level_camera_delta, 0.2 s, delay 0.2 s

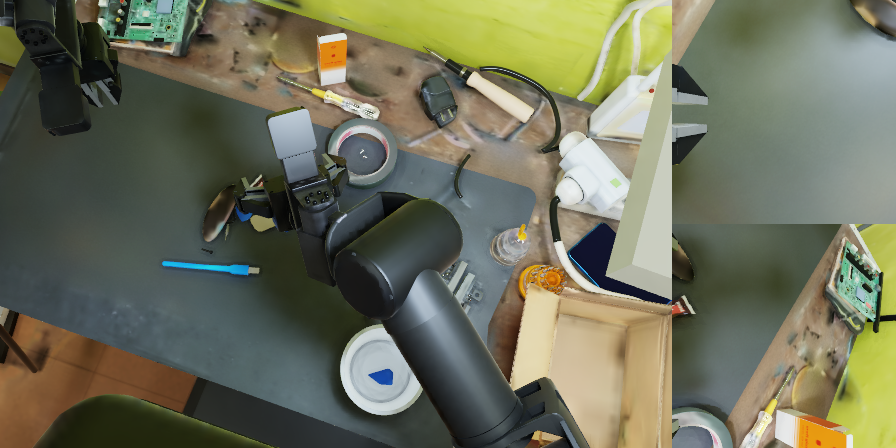R -71 781 294, -29 72 63, 94 8 34, 107. L -323 768 405, 0 100 0, -98 0 -21, 15. Camera 873, 0 96 27, 100 0 0

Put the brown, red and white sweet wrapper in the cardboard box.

R469538484497491489500 L500500500500500500501
